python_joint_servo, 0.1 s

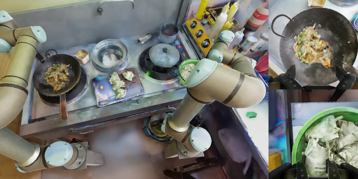R joints 52 -79 109 -120 -90 -43, 493 -584 141, 1 0 -100, -10 100 0, 38. L joints 94 -76 82 -96 -90 -135, 577 549 291, 0 -1 -100, -64 -77 0, 87. Camera -105 -26 1051, 47 -3 -88, -9 -100 -2
right.servo_j([0.907, -1.384, 1.900, -2.100, -1.572, -0.748])
right.gripper.move(0.038)
left.servo_j([1.648, -1.334, 1.429, -1.674, -1.573, -2.362])
left.gripper.move(0.087)

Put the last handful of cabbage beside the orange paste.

right.servo_j([0.909, -1.438, 1.825, -1.976, -1.572, -0.747])
right.gripper.move(0.000)
